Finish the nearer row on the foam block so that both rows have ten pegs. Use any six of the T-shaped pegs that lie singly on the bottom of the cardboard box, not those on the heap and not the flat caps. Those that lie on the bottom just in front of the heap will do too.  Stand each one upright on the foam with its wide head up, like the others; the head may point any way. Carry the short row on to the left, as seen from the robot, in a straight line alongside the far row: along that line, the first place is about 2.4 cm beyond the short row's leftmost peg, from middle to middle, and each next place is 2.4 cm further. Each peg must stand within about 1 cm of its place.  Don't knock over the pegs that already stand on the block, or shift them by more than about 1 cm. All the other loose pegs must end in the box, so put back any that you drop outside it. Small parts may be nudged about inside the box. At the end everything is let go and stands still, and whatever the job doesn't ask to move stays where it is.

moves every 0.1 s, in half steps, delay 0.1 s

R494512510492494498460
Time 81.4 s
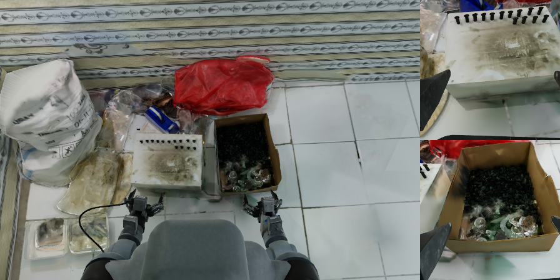C571 R550830315487558580599502515102e579754173 L447831316512559580599500485102e424755171

R491526522484486497460
R488532541482480495460
R486540545480476493460
R484544549478474493460e567554605
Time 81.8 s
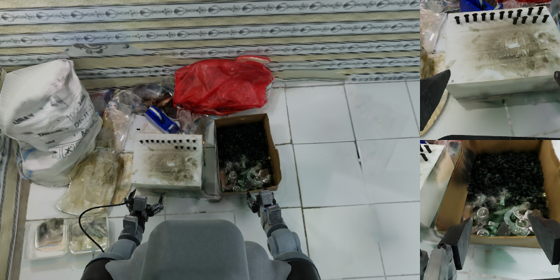C571 R548837319480568570597502525055e585761182 L447831316512559580599500485102e424755171

R484546551478474493470e570548617
R484550553480474491485
R482552551482472491495
R492534532490482494500
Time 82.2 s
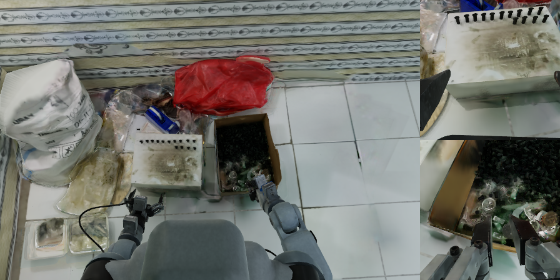C571 R544846328472579554591503542019e599768205 L447831316512559580599500485102e424755171

R500536532490482490500e574474619
R482550535486476493500e565472645
R498534542492480490500
R494538536492482494500
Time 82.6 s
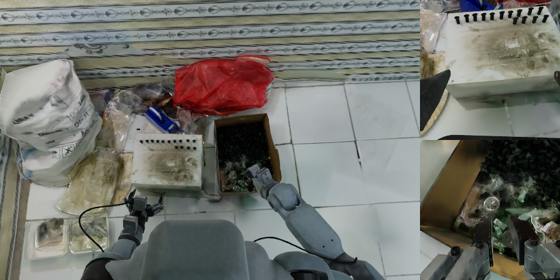C571 R542854335469585543584503555019e614764231 L447831316512559580599500485102e424755171

R484550537490476494500
R496542540494480492500
R494542540494480492500e494494586
R486552541494476494500e484494595
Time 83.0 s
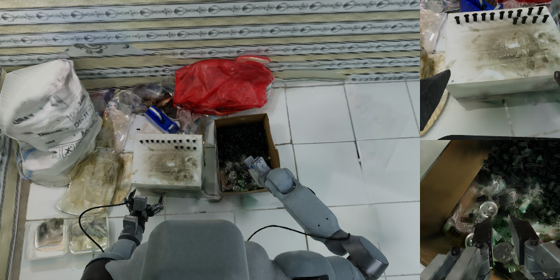C571 R539862342466588533575504566019e614764248 L447831316512559580599500485102e424755171

R490544545498480494500
R496544540498482494500
R492542534498480496500
R494536536500482496500
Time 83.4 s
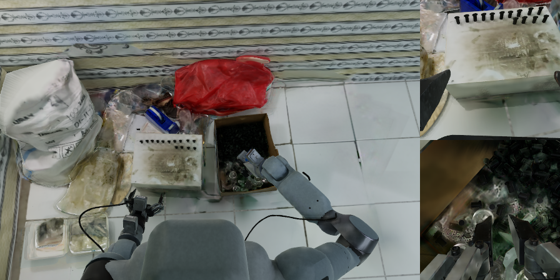C571 R535871349464590526563503577019e610764263 L447831316512559580599500485102e424755171

R499532528500486496500e480492553
R497526522502490496500e486492543
R499520520502490496500
R497516514502492498500
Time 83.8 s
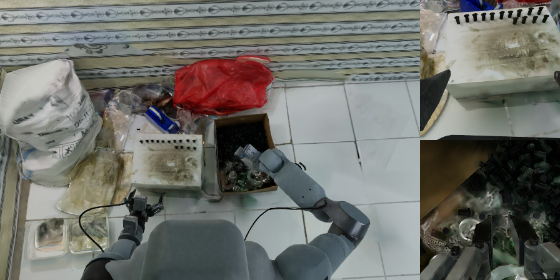C571 R534876354464590523556501583019e606764272 L447831316512559580599500485102e424755171

R499512514500494500500
R498512510500494500500
R499510512
R498512510502496498500
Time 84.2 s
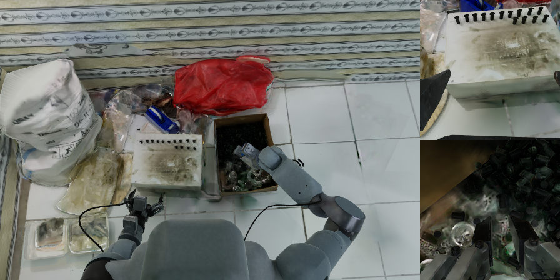C571 R533879356463590521552501586019e604764275 L447831316512559580599500485102e424755171

R498510510502494498500
R498504506e497494514
R500500504
hold
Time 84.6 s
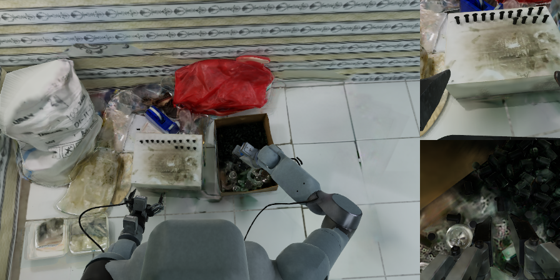C571 R533880358463591521549500587019e602764277 L447831316512559580599500485102e424755171

hold
hold
R498502506500498500500
R496508510500494500500
R494510508
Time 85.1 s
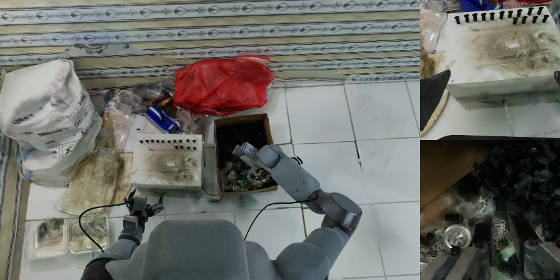C571 R533881358463591521548500588019e602764278 L447831316512559580599500485102e424755171

R496512504
R496514502
R494510500
R494510500
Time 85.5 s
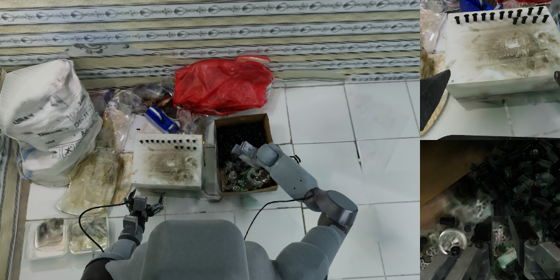C571 R532883359463591520547500588019e600764280 L447831316512559580599500485102e424755171

R494512502
R494512502
R496510502
R496510502
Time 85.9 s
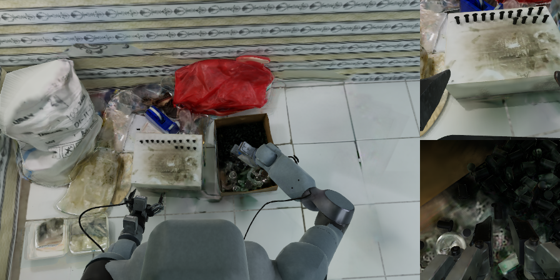C571 R531885360463591520547500588019e598765281 L447831316512559580599500485102e424755171

R494510500
R494510500
R494510500
R494512500
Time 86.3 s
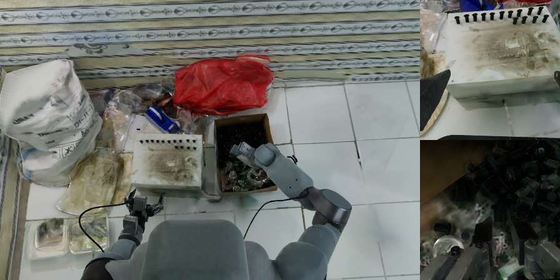C571 R531887360463591520547500588019e596766281 L447831316512559580599500485102e424755171

R494512502
R496512502
R500500500
R500500500
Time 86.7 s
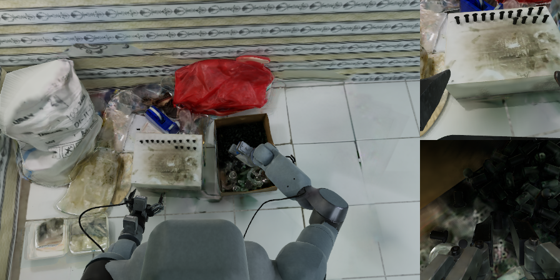C571 R529888361462590521547499588019e594767282 L447831316512559580599500485102e424755171

hold
hold
hold
hold
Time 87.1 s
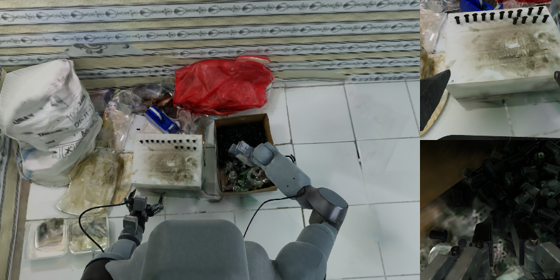C571 R529888362463591520547499588019e594767282 L447831316512559580599500485102e424755171

R502500492500498502500
R505498488
R506500490
R500502492
R496500496500500500488
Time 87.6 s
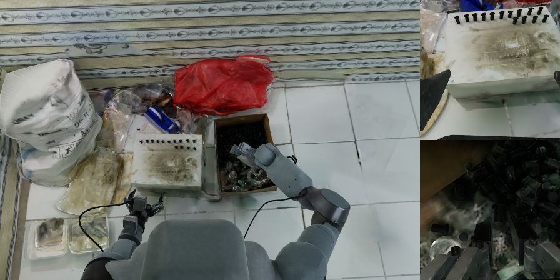C571 R530887360462590520546500589019e596766282 L447831316512559580599500485102e424755171

R496500496500500500488
R498502496500500500493
hold
hold
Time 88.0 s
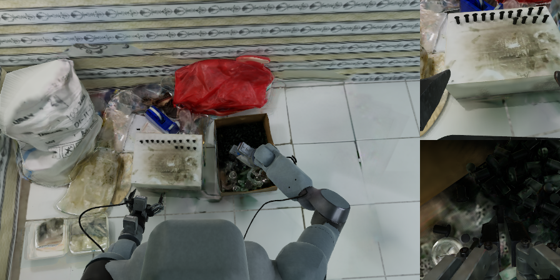C571 R530887360462590520546500589008e596766281 L447831316512559580599500485102e424755171

hold
R500484498
R502466496
R496440498500500506500
R486422497502500510500
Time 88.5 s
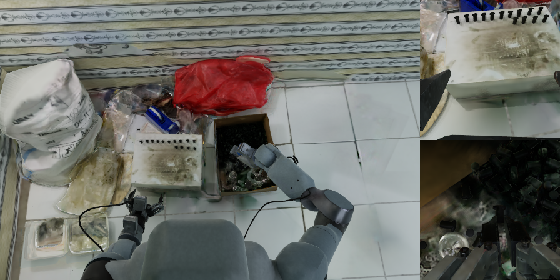C571 R531884359462590520546500589008e599765280 L447831316512559580599500485102e424755171

R476412491503500512500
R465408484503500514500
R453408480503502514500
R449410478503504514500
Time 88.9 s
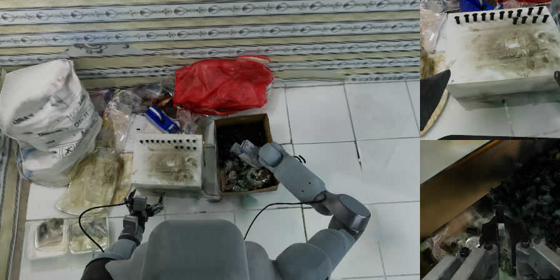C571 R527867356456587521548503588008e607761276 L447831316512559580599500485102e424755171

R433420473501504512500
R429432471500504508500
R421456472500504506500
R423478472e482510511
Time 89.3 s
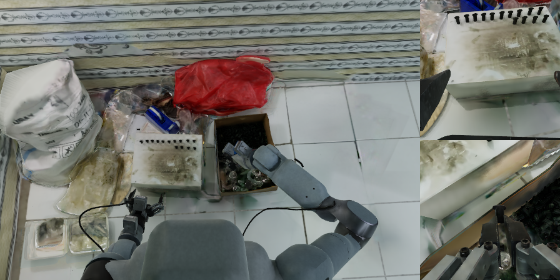C571 R515854351451584523551506586008e610760272 L447831316512559580599500485102e424755171

R437492475498502502500e485504519
R443500479498500496500
R437506481500502494500
R437506479500500496500
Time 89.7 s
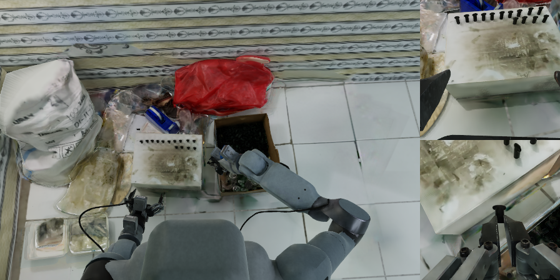C571 R503853346452585523553507585008e606762275 L447831316512559580599500485102e424755171

R449512480500498492500e477478561
R457512490502498490500e475472567
R462510492502496490500
R472510493502498492500
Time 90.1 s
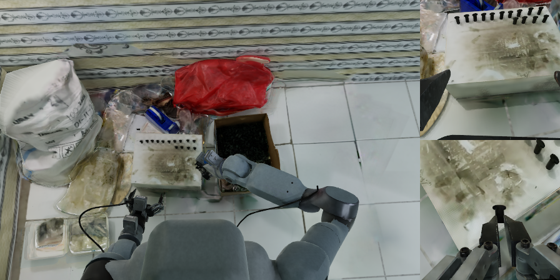C571 R492856342456587522553505585008e601760284 L447831316512559580599500485102e424755171

R486506499
R488504497500498496500e487482531
R488504501500498494500e484478537
R484502503504498494500
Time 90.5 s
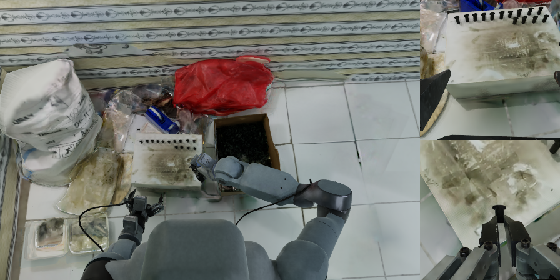C571 R488858340459589522553503585008e597759290 L447831316512559580599500485102e424755171

R488504501
R490506494500498496500e483482531
R490506494e482474539
R490502506502498494500
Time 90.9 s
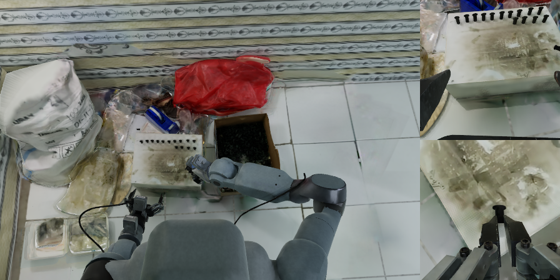C571 R485859339461590522552502585008e594757294 L447831316512559580599500485102e424755171

R496502506
R496500504
R502498506
R502498506e500490508
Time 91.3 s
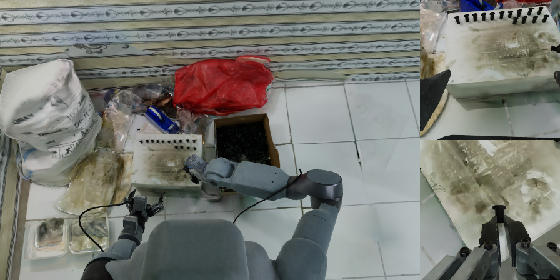C571 R484859339463590522551500586008e591756297 L447831316512559580599500485102e424755171

R502498504e500490508
R500496506
R500498504
hold
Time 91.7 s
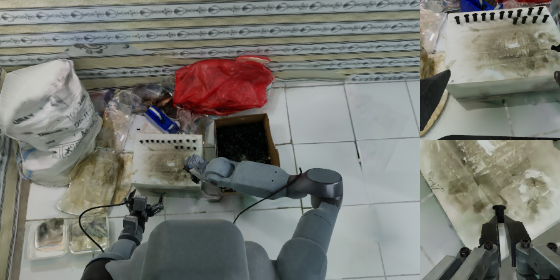C571 R484859339463591522552500586008e591755298 L447831316512559580599500485102e424755171

hold
hold
hold
hold
R498508502 L486522493491494488460
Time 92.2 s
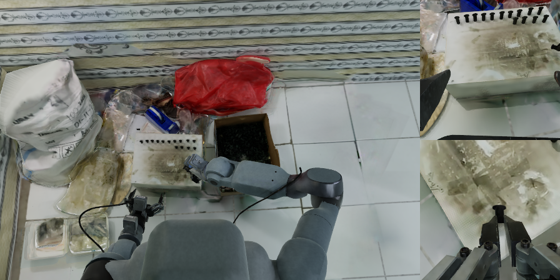C571 R484859339463590522551500586008e591755298 L447831316512559580599500485102e424756172

R498518504 L469546487483486477460
R500520502 L459556490477482477460
R504520498e489476527 L462552492477484477460e477518523
R502514496e488466535 L470542501477484477460e467522532
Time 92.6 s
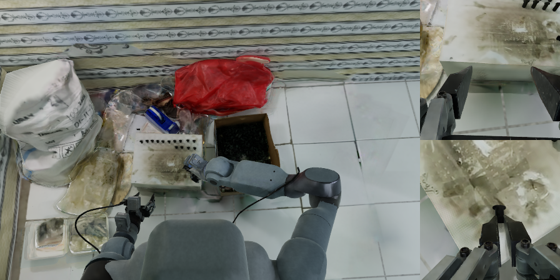C571 R483862340463590522552501585008e590755299 L443839314515566573598483495055e425758173

R506506506 L470544503473484481470
R504502504502498498511 L485534515473484481485
R502502498500500500511 L487530521473482481495e490544551
R500482498500500500508e497464526 L495524526473482483500e461538562
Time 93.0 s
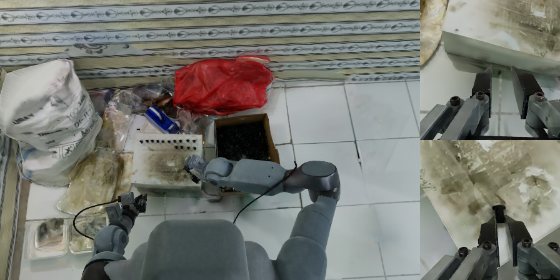C571 R484863340464590522551500586013e589750303 L439848314519577561594468511019e422765181

R502464498e504450532 L503526526471486485500
R526454509504492504500 L519520531471486485500
R548460506502488510500 L520520533471488487500e417520600
R572476509502486508500 L528514535473490487500e444522597
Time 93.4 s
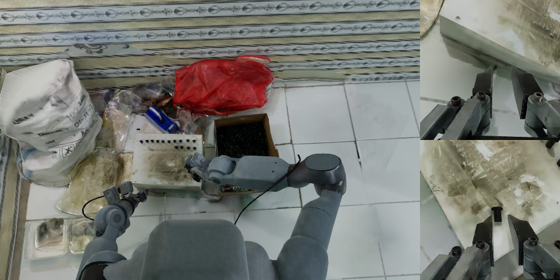C571 R487856340460589522549501587018e592742306 L441853319522586546587461531019e411771196

R568478509502484508500e552438494 L524514533476490491500
R560484507500486506500e540446496 L525508529482492493500
R565492513502484504500 L529506529482490493500e495524570
R569498511502482504500 L531508529478490493500e492520580
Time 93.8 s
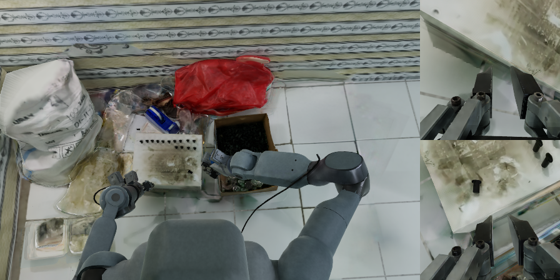C571 R499852342453586518539502592018e603732304 L446855325526591533581461544019e406777212

R579504514500482502500 L531508531478492495500
R575512515500482500500 L533506530480490495500
R575522517502480498500 L541506528480488493500e500512582
R575528515502480498500 L541506528478490493500e488502587
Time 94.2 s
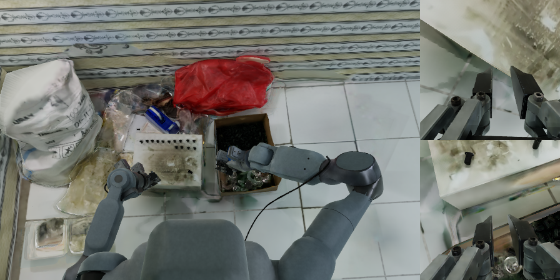C571 R512853344449585511525503597018e607727302 L454856330528594520576465555019e408782227

R573538515502478496500e504508494 L535508526476490497500
R569546515504476494500e494516500 L545508528476488497500
R557546511502480496500 L549506524480490495500e510500580
R552550508502478494500 L547504524478488495500e500492582
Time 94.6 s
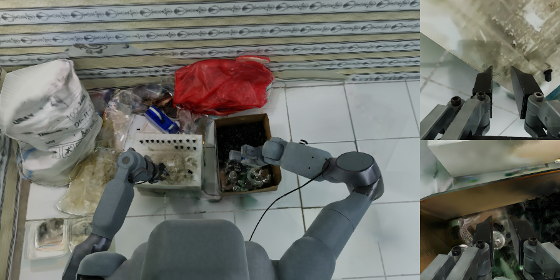C571 R525860346449586504508500600018e607728302 L463857334531595507569473567019e411784243

R554558507502474492500 L541508522476488499500
R546554506500478492500 L545506520480490497500
R542550508500480494500 L543504514480490497500e513490565
R536544504502482494500 L533504512480488499500e499482564
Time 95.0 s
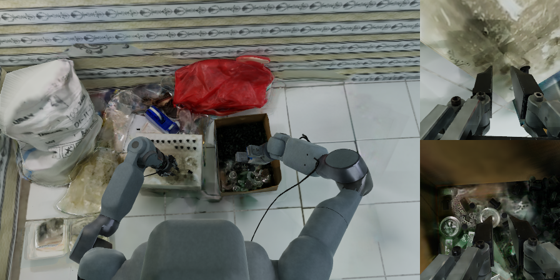C571 R533869347452588496491500600018e601732305 L472857338534594495563482576019e415783257

R534542502502484494500 L523504513484492501500
R524532501500488496500 L520506507486494501500
R516520501500494496500 L516504503490496500500e492484534
R516518499500494496500 L514502503490494500500e480478535
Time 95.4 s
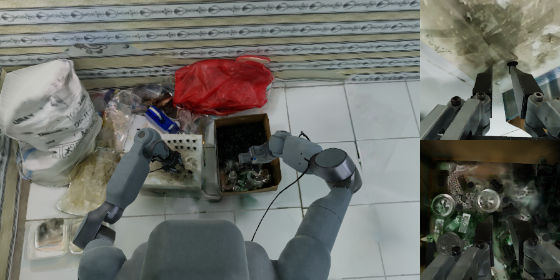C571 R538876348455589492481499598018e596736307 L478858340535593487558490581019e416781267

R512518497500492498500e494518496 L504502504490494502500
R512518497500492498500e494518494 L510502502490494500500
R510516500500494498500 L512502501490494498500e491482528
R508514500500494498500 L512502501490494498500e486478533
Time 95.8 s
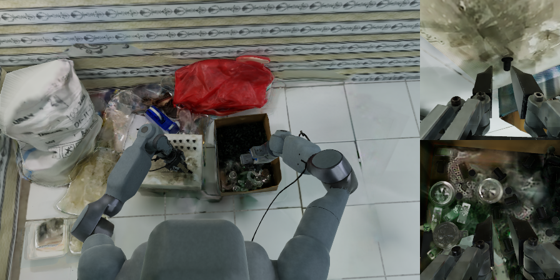C571 R540879348457590490475499597018e595739307 L481858340536591482554495584019e415778273

R508516498500494498500 L500502504492494502500
R510514496 L504502502492496502500
R508510496 L506502500
R506504496 L504500500e494494508
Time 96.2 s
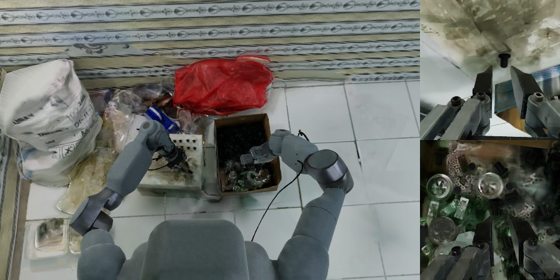C571 R541881348458590489472499596018e593740307 L482858341536591478552500586019e414775277

R502504496 Le490494502
R502502496 L496502502
R502502496
R502502496
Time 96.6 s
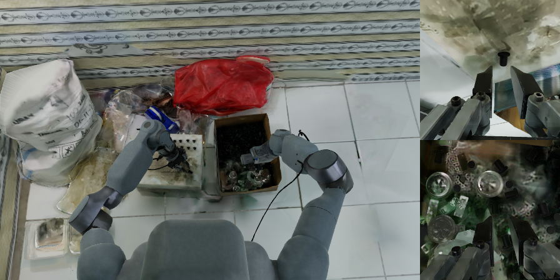C571 R542881348459590489472499596018e592741307 L482858341536590478552501586019e414775278

R500502496
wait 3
R498506496 L502504502500498498500
R496510494500498498500 L504508504
R496512494 L506510502500496500500
R494510498 L506510500
R496512500 L506512496e492494504
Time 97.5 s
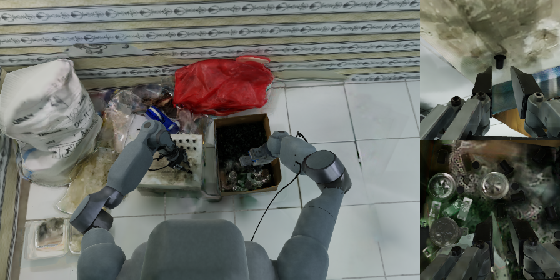C571 R541883346459591488471500596018e591742307 L483859342537590479550500587019e415775279

R496512502 L504514494e490492506
R496510502 L498514496
R496508502 L500514496
R496506502 L502512498
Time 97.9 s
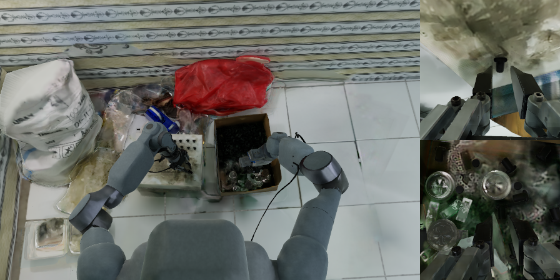C571 R540885346460591488471500596018e590743307 L484862341537590479550500587019e414774279

R496504502 L504508496
R496504504 L502506496
R496502504 L500506496
R496500504 L500508498
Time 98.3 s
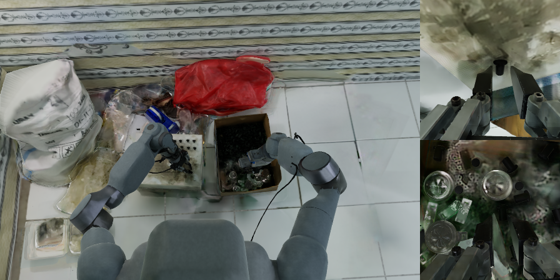C571 R540886346460591488471500596018e589744307 L484863341537590479550500587019e415774279

R498498504 L500508498
R498498504 L500506498
L500506498
L498508498
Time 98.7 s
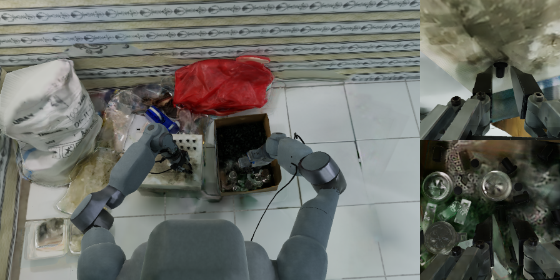C571 R540886346460591488471500596018e589745307 L484864341537590479550500587019e415775279

L500508498
L500508498
R500500500 L500500500
hold
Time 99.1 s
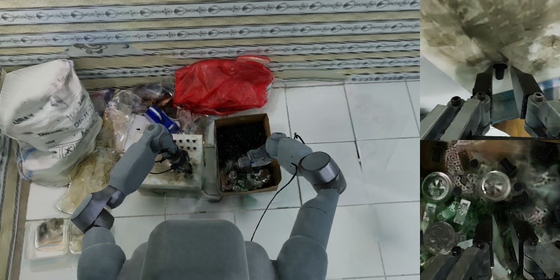C571 R540886346460591488471500596018e589745307 L485864341537590479550500587019e415775279

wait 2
R498504498 L500498496
R496506498 L502496492
R496506498 L502498492
R498506498 L498502496
R500504500500502500489 L496502498500502500488
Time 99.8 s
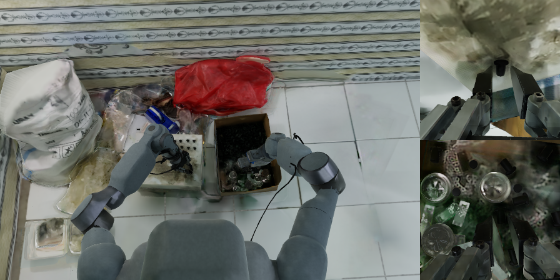C571 R539887346460591488471500596018e588745307 L485864340537590479550500587019e415775279

R500502498500502500489 L496502498500502500488
R500502498500500500493 L496502500500500500493
hold
hold
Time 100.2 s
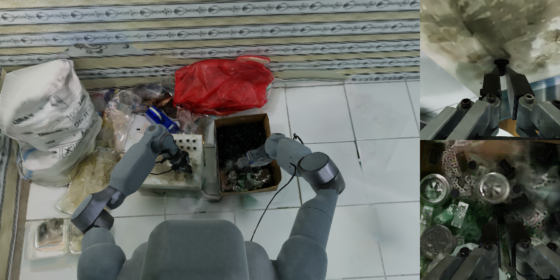C571 R539887346459591488472500596008e588745307 L485864340537590479551500586008e415775279

hold
R502484500 L500492500
R504466500 L500484500
R494450504500506502500 L504478506512508507500
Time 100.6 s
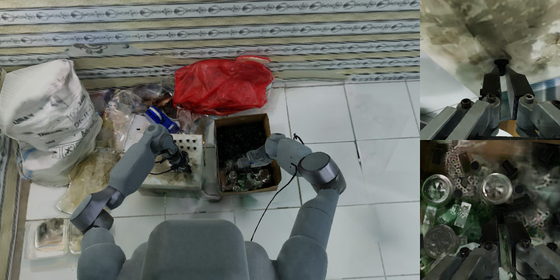C571 R539886346460591488472500596008e590744307 L484864340537590479550500586008e414775279

R482444505498512502500 L509478514527516515500
R470442501496516506500 L517478511533520514500
R464440504498518506500 L514478505531522515500e470482503
R464440502498520506500 L506480504529522517500e464476508
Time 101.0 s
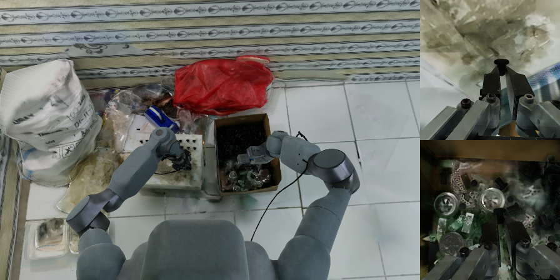C571 R537876346457590491481501598008e597737306 L484860343526596492558491581008e411774278

R456438498498520508500e543476480 L500480506531522517500
R454440498498520508500e541482476 L500482502531520515500
R454442498498522508500 L496484496531520515500
R452446494498522508500 L496486496531522515500
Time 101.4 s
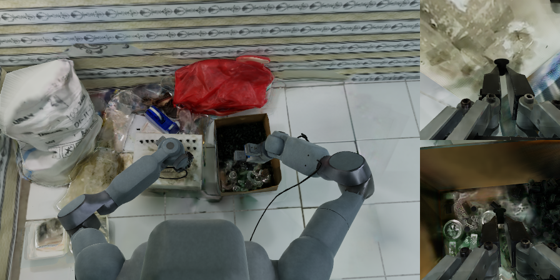C571 R530865347453588497497502600008e605732303 L482857345513598511570483569008e405770278

R452446496500520508500 L494488496529522515500
R450452494498520508500 L492492496529520515500e474484493
R448458494498520508500 L492494498529520515500e474486493
R444468493500520506500 L490496500529522515500
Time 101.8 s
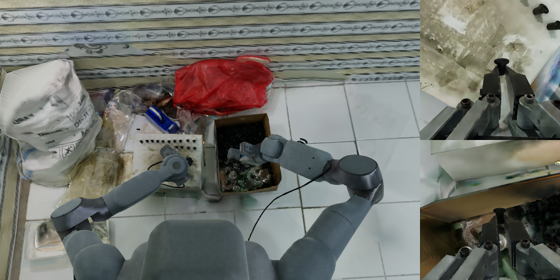C571 R522856346449586504513503599008e609730300 L479855347505595531581478554008e400769275

R441476489500518504500 L492496504529520515500
R439486483498518502500 L490502502529520515500
R437494487498518502500 L492504506529520515500
R433502483498516502500e484538497 L486510509529520517500
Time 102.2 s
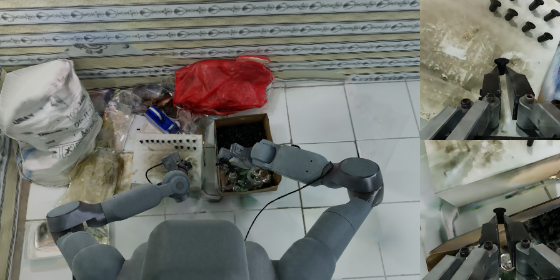C571 R511853345449585511527504596008e609732299 L476854350500586552590478537008e397767273

R435506485498516500500e478542499 L489512513529520517500
R437510485498516498500 L481518517527518517500
R437510487500516496500 L477518521527518517500
R441512485500514494500 L469516527529518517500
